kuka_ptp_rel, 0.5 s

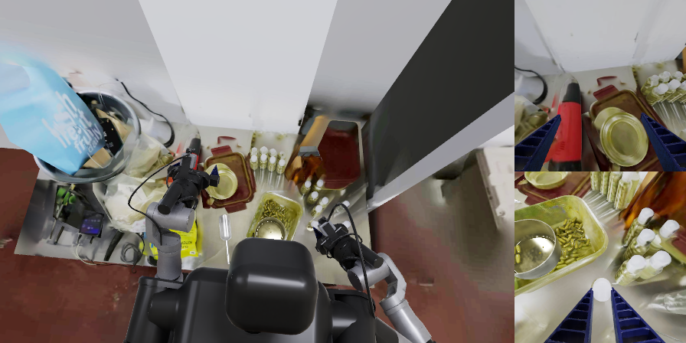R joints 24 -57 8 -137 -50 39 -108, 279 -203 102, 55 48 -68, 70 -71 7, 23. L joints -8 8 8 -138 14 83 92, 439 222 212, 81 -11 -57, -14 -99 0, 103. Camera 72 4 1293, 31 2 -95, 9 -100 1

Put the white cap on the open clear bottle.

R: PTP_REL {A1 -16.88, A2 1.41, A3 4.28, A4 -1.32, A5 3.21, A6 24.43, A7 13.01}
R: GRIP(0.0)
